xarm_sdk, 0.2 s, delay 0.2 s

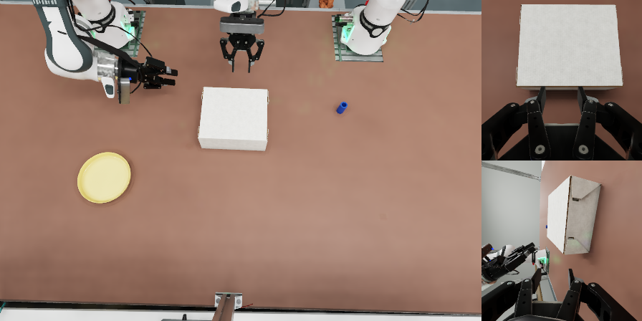R 286 -211 152, -11 92 -38, 5 -37 -93, 51. L 265 19 176, 53 -3 -85, -3 -100 1, 50. Camera 838 29 927, -32 -1 -95, -2 100 0
right.set_servo_cartesian([286.1, -211.3, 151.6, -112.0, -0.2, 6.8])
right.set_gripper_position(488)
left.set_servo_cartesian([264.9, 19.0, 175.9, 179.2, -31.8, -1.3])
left.set_gripper_position(476)

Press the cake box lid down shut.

right.set_servo_cartesian([287.7, -211.6, 151.4, -112.0, -0.2, 6.8])
right.set_gripper_position(483)
left.set_servo_cartesian([255.7, 37.5, 191.0, 179.9, -31.6, -1.3])
left.set_gripper_position(481)
